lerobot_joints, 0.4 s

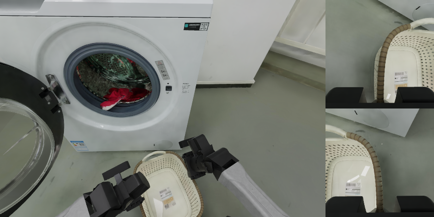R joints 28 69 65 -61 -3 8, 203 -127 167, 34 24 -91, 36 -93 -11, 10. L joints -57 56 56 -69 -18 -78, 117 90 165, 45 -12 -88, 33 -89 30, 10. Camera -46 19 852, 69 -4 -73, -3 -100 2
{"right_j1.pos": 27.5, "right_j2.pos": 69.0, "right_j3.pos": 64.5, "right_j4.pos": -60.8, "right_j5.pos": -3.2, "right_j6.pos": 8.4, "right_grip.pos": 13, "left_j1.pos": -57.5, "left_j2.pos": 55.6, "left_j3.pos": 55.8, "left_j4.pos": -68.7, "left_j5.pos": -18.4, "left_j6.pos": -78.0, "left_grip.pos": 14}

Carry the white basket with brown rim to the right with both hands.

{"right_j1.pos": 27.4, "right_j2.pos": 72.6, "right_j3.pos": 80.8, "right_j4.pos": -73.7, "right_j5.pos": -3.9, "right_j6.pos": 8.7, "right_grip.pos": 0, "left_j1.pos": -57.6, "left_j2.pos": 59.9, "left_j3.pos": 73.1, "left_j4.pos": -82.1, "left_j5.pos": -18.5, "left_j6.pos": -78.1, "left_grip.pos": 0}
